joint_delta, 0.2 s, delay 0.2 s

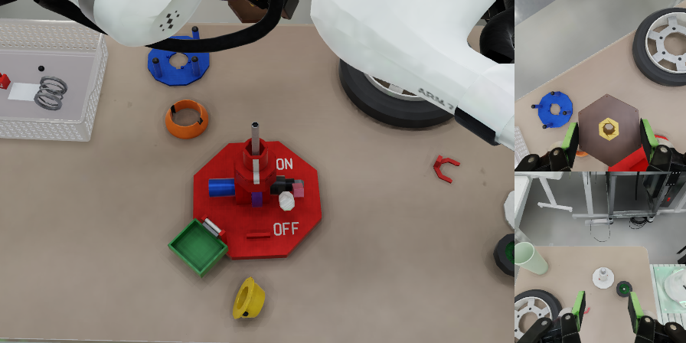R joints 23 -12 16 -102 -33 64 123, 373 -291 403, -2 -70 -71, -100 2 0, 51. L joints -21 5 -15 -109 10 142 -12, 573 10 256, 43 -22 -87, -47 -88 -1, 68. Camera -13 -8 861, 47 2 -88, 2 -100 -1

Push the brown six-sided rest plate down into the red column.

R502500498500500501499501 L470348479375469475467461
